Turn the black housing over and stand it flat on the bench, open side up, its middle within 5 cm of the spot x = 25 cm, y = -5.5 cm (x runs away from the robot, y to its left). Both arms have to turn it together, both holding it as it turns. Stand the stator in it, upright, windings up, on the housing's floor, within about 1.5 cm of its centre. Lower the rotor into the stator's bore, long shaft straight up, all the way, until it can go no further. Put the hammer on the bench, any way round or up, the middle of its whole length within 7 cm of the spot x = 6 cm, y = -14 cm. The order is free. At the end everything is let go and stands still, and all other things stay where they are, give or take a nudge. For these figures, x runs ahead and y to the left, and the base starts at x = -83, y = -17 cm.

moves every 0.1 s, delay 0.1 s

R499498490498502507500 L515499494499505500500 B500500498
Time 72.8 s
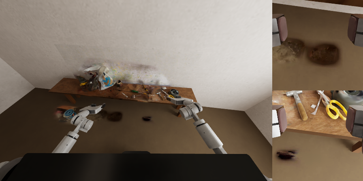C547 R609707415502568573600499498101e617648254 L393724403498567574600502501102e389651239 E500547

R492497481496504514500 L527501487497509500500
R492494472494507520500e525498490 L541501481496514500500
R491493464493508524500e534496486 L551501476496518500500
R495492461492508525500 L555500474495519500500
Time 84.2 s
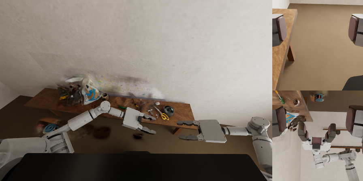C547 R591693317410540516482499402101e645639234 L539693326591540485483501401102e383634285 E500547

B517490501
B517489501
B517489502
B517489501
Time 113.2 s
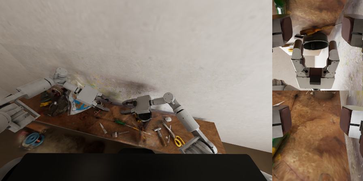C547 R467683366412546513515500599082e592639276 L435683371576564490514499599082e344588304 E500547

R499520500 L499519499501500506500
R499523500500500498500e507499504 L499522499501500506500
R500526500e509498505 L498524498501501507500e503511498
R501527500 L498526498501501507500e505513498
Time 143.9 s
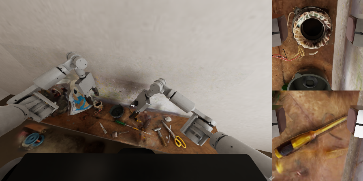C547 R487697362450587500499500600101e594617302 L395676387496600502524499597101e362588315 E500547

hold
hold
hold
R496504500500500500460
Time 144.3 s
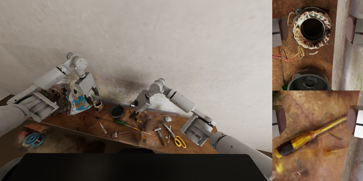C547 R487697362450587500499500600101e594617302 L395676387496600502524499597101e362588315 E500547

R493509500500500500460
R489513500500499500509
R485516500
R487517500
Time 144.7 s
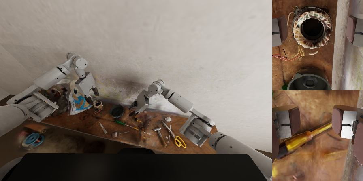C547 R486701364450587500500500600059e592617302 L395676387496600502524499597101e362588315 E500547

R490516499e494496503
R496514499e501496503
R503512500
R507506501
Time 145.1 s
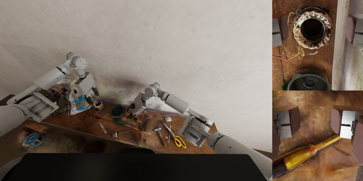C547 R481707362450587499498500600060e589617302 L395676387496600502524499597101e362588315 E500547

R509502500
R511501500
R511501500
R512501499
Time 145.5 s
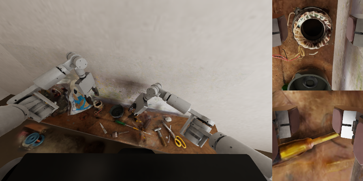C547 R484707363449586500499500600062e592617302 L395676387496600502524499597101e362588315 E500547

R511501500e513499503
R511501500e513499503
R513502500
R512501500
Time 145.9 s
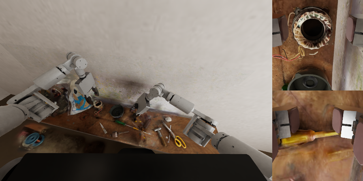C547 R488707363449586500499500600061e597618302 L395676387496600502524499597101e362588315 E500547

R511501500
R512501500
R511500499
R509498499
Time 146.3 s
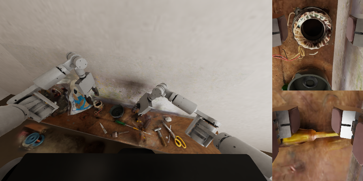C547 R493707363449586500499500600060e601619301 L395676387496600502524499597101e362588315 E500547

R508495500
R502485501
R496476501
R491469502501501504507
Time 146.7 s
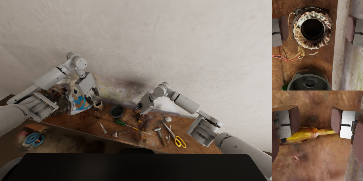C547 R496704363450587499499500600061e604619301 L395676387496600502524499597101e362588315 E500547

R489466501501502509505
R488464500501504515512
R488462501501506520515
R487460500502507523515e523534461
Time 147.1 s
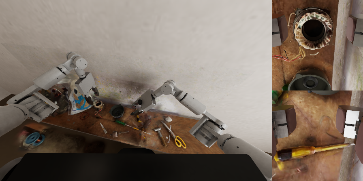C546 R488691362436577503503498600075e607625296 L393679387496600502524499597101e360590315 E500547

R487460499502508524510e516536454
R486462498501507523514
R488464499501506522511
R491473499500505517507
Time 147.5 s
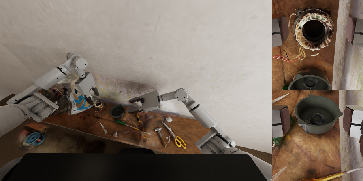C546 R482673362415551513514498599095e614637280 L393679387496600502525499597101e360590315 E500547

R494483499499504511500
R496491499500502505500
R499498499e495504494
Re496503497
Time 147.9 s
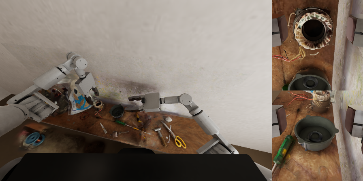C546 R481666363409539518519500598101e615641272 L393679387496600502525499597101e360590315 E500547

hold
hold
hold
hold
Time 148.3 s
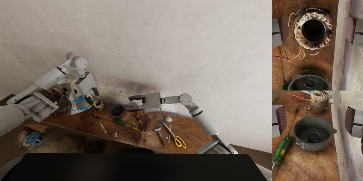C546 R481666363409538518520500598101e614642271 L393679387496600502525499597101e360590315 E500547

hold
hold
hold
hold
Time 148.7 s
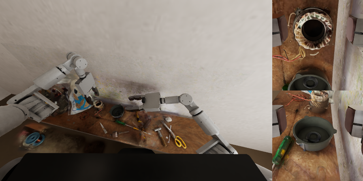C546 R481666363409538518520500598101e614642271 L393679387496600502525499597101e360590315 E500547

hold
hold
hold
hold
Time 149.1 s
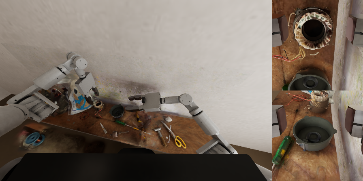C546 R481666363409538518520500598101e614642271 L393679387496600502525499597101e360590315 E500547

hold
hold
hold
hold
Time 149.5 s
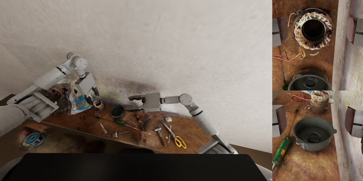C546 R481666363409538518520500598101e614642271 L393679387496600502525499597101e360590315 E500547

hold
hold
hold
hold
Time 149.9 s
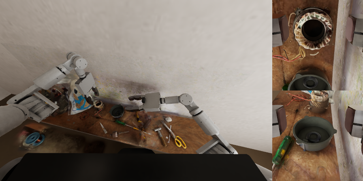C546 R481666363409538518520500598101e614642271 L393679387496600502525499597101e360590315 E500547

hold
hold
hold
hold
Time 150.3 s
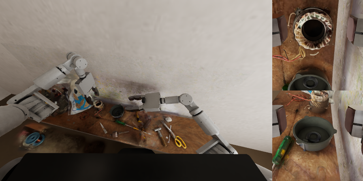C546 R481666363409538518520500598101e614642271 L393679387496600502525499597101e360590315 E500547

hold
hold
hold
hold
